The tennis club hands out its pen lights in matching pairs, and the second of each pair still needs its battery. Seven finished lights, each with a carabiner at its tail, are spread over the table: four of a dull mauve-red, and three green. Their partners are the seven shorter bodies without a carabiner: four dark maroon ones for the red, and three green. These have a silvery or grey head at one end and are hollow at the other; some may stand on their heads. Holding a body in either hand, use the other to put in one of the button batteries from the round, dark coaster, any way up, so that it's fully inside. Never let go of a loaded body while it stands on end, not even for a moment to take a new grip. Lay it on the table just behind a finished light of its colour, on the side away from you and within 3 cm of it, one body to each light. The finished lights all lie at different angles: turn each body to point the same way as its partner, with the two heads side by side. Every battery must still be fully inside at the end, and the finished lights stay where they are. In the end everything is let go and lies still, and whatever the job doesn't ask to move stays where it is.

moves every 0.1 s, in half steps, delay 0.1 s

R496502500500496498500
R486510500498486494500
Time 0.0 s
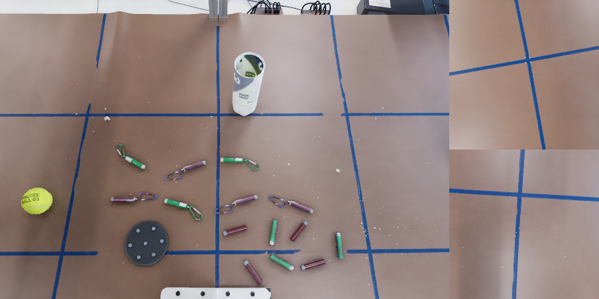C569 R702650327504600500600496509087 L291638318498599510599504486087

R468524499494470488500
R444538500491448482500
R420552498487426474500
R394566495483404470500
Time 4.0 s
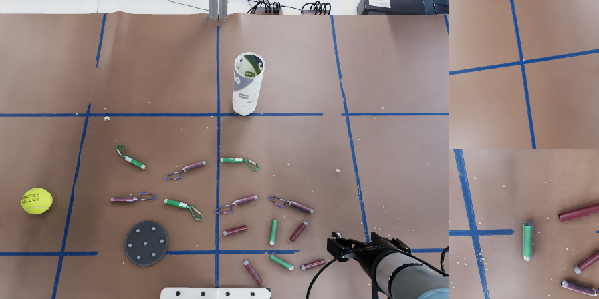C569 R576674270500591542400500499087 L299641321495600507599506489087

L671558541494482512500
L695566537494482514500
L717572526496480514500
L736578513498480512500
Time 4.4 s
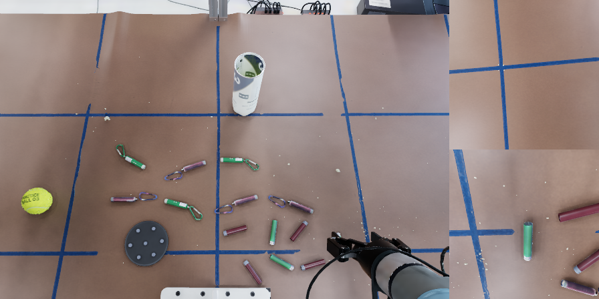C569 R576674270500591542400500499087 L318648326489599504599511496087

L756582499500478510500
L700564492502482508500
L711566478502482506500
L725568462504482504500
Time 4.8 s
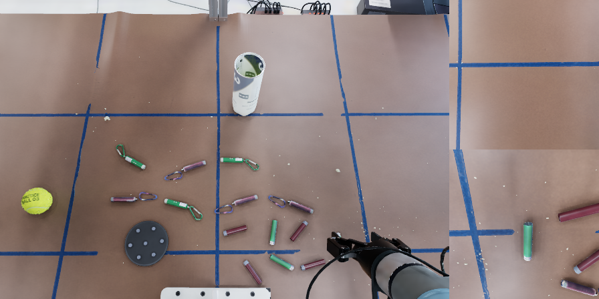C569 R576674270500591542400500499087 L346657327484599502599515505087

L752574441506478502500
L705558446504484502500
L718558428506482500500
L728556410506480496500
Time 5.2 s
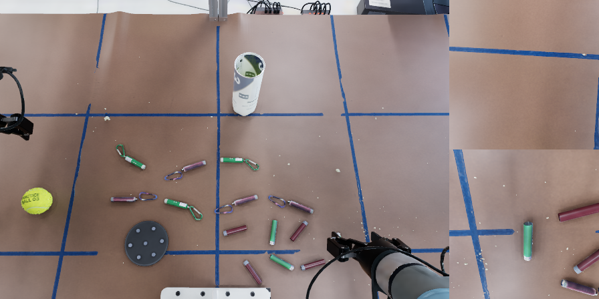C569 R576674270500591542400500499087 L375666321483598503598517514087

L680542425504484496500
L699542404504480494500
L709540384504478492500
L728538360504476490500
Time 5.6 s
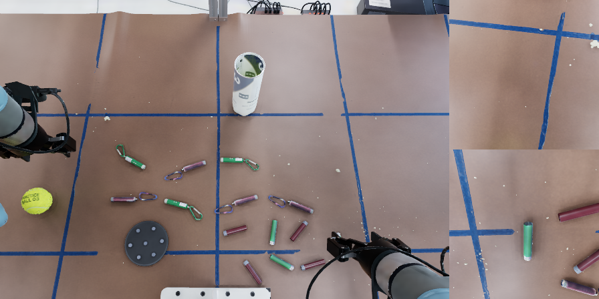C569 R577674270500591542400500499087 L399672311484599503597515522087

L683528383504480492500
L684524371504480490500
L680516361502478488500
L686512345502476486500
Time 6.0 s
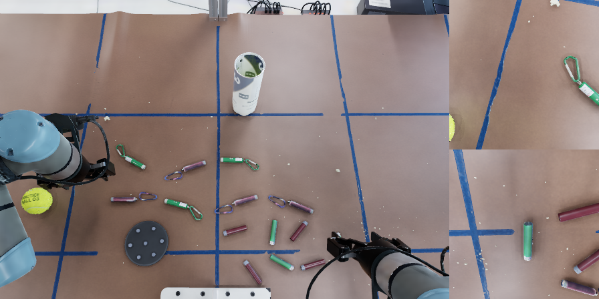C569 R577674270500591542400500499087 L423676295487599503595511530087

L683506335500474484500
L673500333498474484500
L656494342498476484500
L634490354496478486500
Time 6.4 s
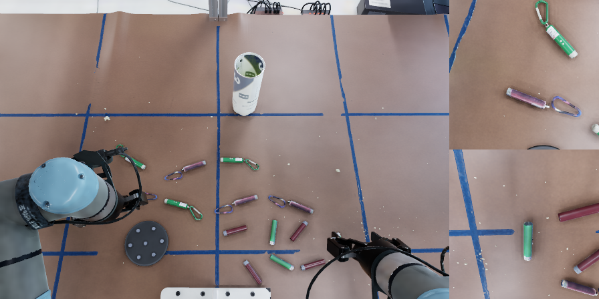C569 R577674270500591542400500499087 L442677278493600502592506539087

L611486375496480486500
L585486398498484490500
L560488426498488492500
L539492453498494494500
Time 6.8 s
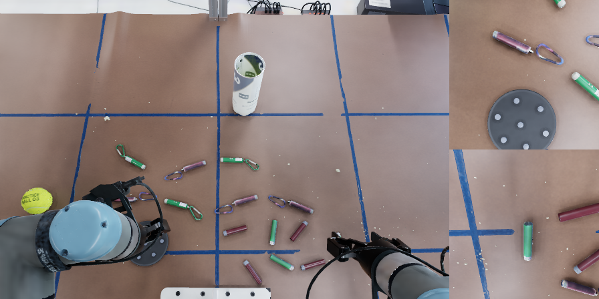C569 R577674270500591542400500499087 L456675263498600501588502547087

L523494473
L512496486
L508498494
L504498496
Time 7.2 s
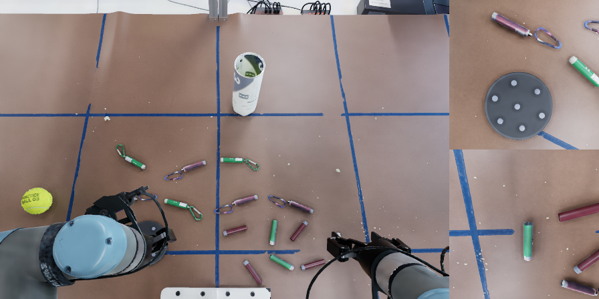C569 R577674270500591542400500499087 L460675259499600500587500548087

L504498498
hold
L502498498500452500460
L502500498500406500460
L500500500500362502460
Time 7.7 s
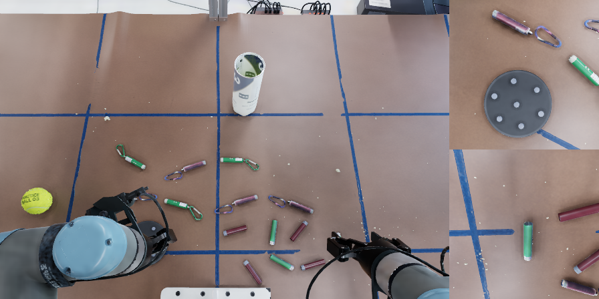C569 R577674270500591542400500499087 L460675258500600500585500553087

L500500500500334502490
L498500502500364502460
L498500502500404502460
L498500502500442500473
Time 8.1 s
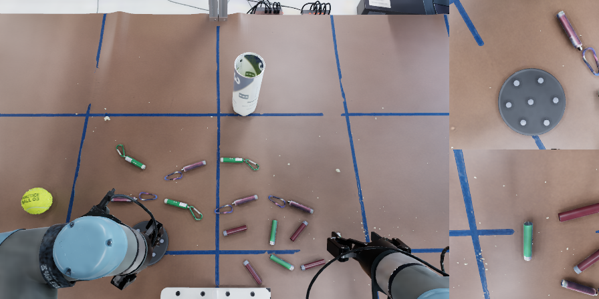C569 R577674270500591542400500499087 L461675258500600499536501593047

L498500502502470500475
L498500502502486500481
L498502502502494500493
hold
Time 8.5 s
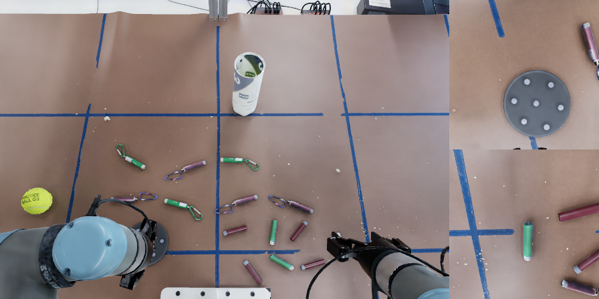C569 R577674270500591542400500499087 L461674258500600500525500597022

hold
hold
hold
hold
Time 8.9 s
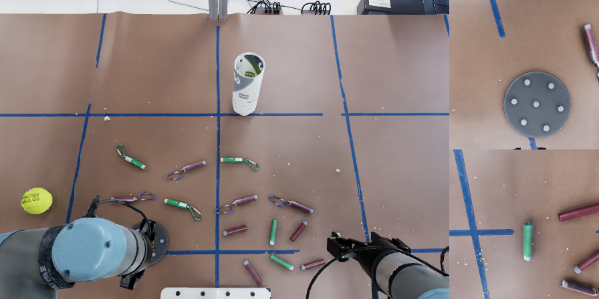C569 R577674270500591542400500499087 L461675258500600500524500597022

hold
R500510498500500500460 L500510498
R502520494500500500460 L502520498
R502522494500500500460 L502522498
R502528492 L502526498
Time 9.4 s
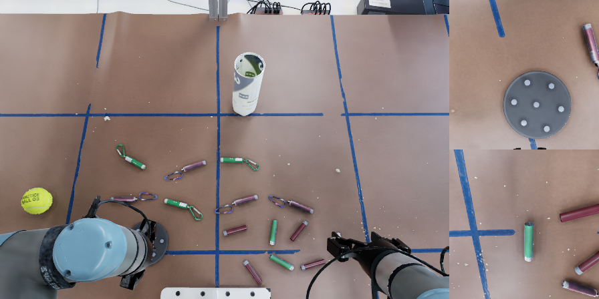C569 R577675270500591542400501499078 L461676258500600500524500597022

R502528492500500502460 L502528498
R502528492500500502464 L502528496
R502528492500502502478 L502528496
R502528492500502500481 L502528496
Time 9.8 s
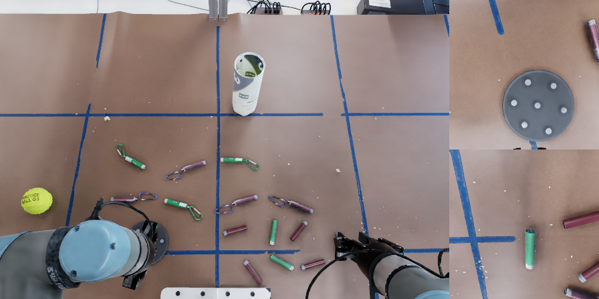C569 R577678269500591542400500499045 L461679258500600500524500597022

R502526494500500500486 L502526498
R500524494 L502524498
R500522494 L502522498
R500520494 L502520498
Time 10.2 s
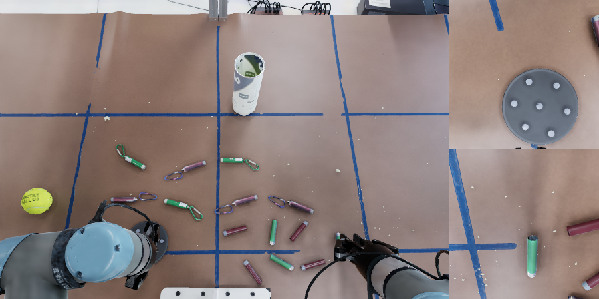C569 R578682268500591542400500499028 L461682257500600500524500597022

R500518494 L502518498
R500516494 L502516498
R500516496 L502514498
R498514496 L502514498
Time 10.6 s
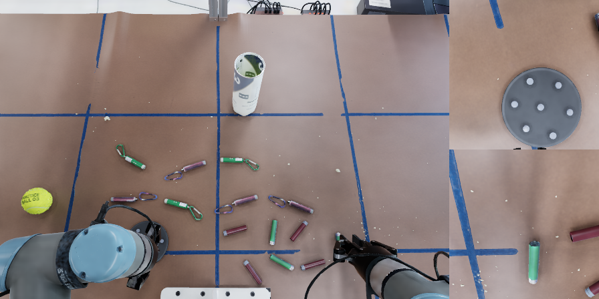C569 R578684268500591542400500499028 L461684257500600500524500597022

R498512496 L502512498
R498510496 L502510498
R498510496 L502510500
R498510496 L502508500
